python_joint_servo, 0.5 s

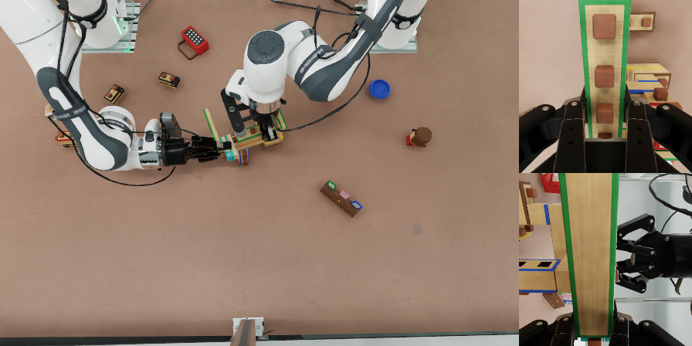R joints 8 39 14 -110 100 106 118, 520 -52 177, -7 100 1, 2 -1 100, 32. L joints -28 28 -20 -97 12 123 18, 467 47 171, 1 1 -100, -95 -32 -1, 32. Camera 885 16 1050, -32 2 -95, 1 100 2
right.servo_j([0.146, 0.689, 0.249, -1.924, 1.750, 1.847, 2.059])
right.gripper.move(0.032)
left.servo_j([-0.487, 0.494, -0.353, -1.689, 0.214, 2.147, 0.309])
left.gripper.move(0.032)

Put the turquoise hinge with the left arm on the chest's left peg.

right.servo_j([0.147, 0.691, 0.254, -1.924, 1.754, 1.859, 2.060])
right.gripper.move(0.000)
left.servo_j([-0.487, 0.493, -0.356, -1.694, 0.207, 2.163, 0.301])
left.gripper.move(0.000)
